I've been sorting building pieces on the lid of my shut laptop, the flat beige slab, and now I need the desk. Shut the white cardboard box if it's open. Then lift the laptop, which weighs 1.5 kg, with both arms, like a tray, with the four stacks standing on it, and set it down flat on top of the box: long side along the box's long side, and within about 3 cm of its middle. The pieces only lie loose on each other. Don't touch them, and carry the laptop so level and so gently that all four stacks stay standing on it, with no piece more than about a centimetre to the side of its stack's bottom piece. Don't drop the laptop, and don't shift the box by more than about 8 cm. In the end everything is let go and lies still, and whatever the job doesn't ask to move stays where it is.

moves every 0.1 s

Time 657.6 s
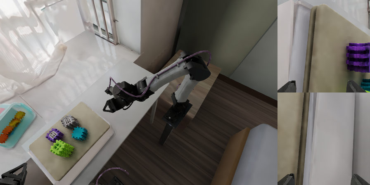C556 R458675341424564490544563564045 L382667265499553585532419550040

R477459489476507515500
R478463489477507515500
R477463489477507515500
R477463489477507515500
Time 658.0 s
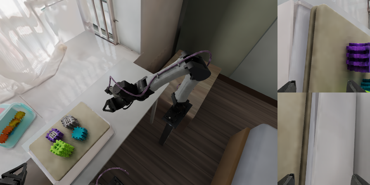C556 R458674341424564489544563564045 L382667265499553585532419550040

R477463489477507515500
R478463490478508515500
R479466493479509514500
R482471495481509512500
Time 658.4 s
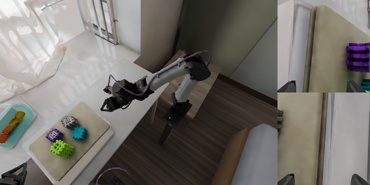C556 R455670339421559485540569560045 L382667265499553585532419550040

R486477497484508510500
R488482498486507508500
R491486499489506506500
R494491499491505504500
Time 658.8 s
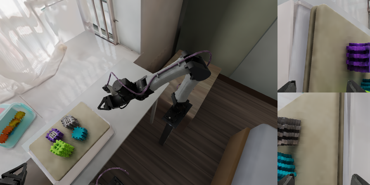C556 R453667338417553483538576553045 L382667265499553585532419550040

R496495500493504502500
R498499500495503500500
R500502501497502499500
R500503501
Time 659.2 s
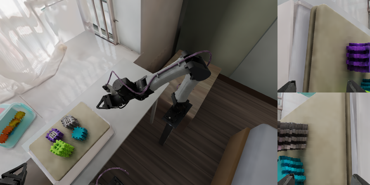C556 R452665338415550483537580547045 L382667265499553585532419550040

R501503501
R501503501
R501503501
R501503500
R501503500
R501503500
R501503500
R501503500
R501502500
R500502501
hold
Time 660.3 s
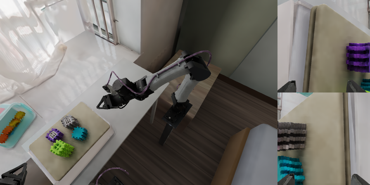C556 R452666338415551483538580546045 L382667265499553585532419550040

hold
hold
hold
hold
hold
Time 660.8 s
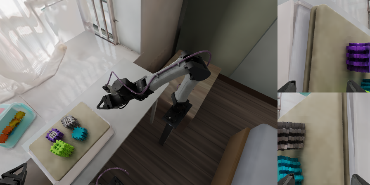C556 R452666338416551483538580547045 L382667265499553585532419550040

hold
hold
hold
hold
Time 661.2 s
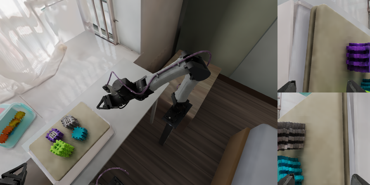C556 R452666338416551483538579547045 L382667265499553585532419550040

done
